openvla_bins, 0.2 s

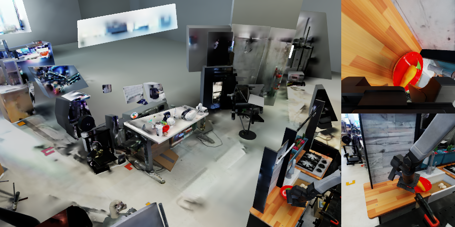R 953 649 1692, -5 47 88, 10 -88 47, 60. Camera 1551, 0 -87 -49

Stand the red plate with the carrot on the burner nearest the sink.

128 130 129 128 127 123 207
